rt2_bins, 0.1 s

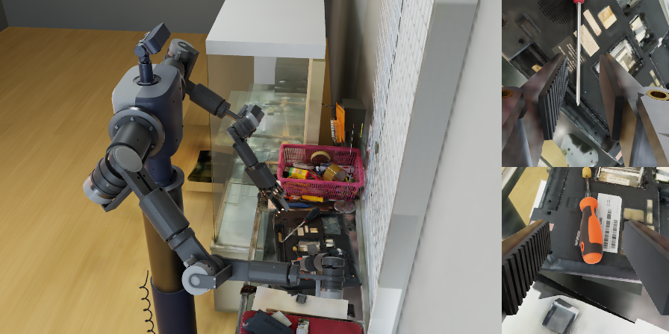R 552 -308 131, -16 69 -71, 96 27 4, 51. L 460 -53 147, 53 -4 -85, 72 -50 47, 23. Camera 493 -1498 1308, -8 82 -56, 99 10 0

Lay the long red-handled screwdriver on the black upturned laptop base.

1 128 128 128 128 128 128 77 128 128 128 128 128 128 171
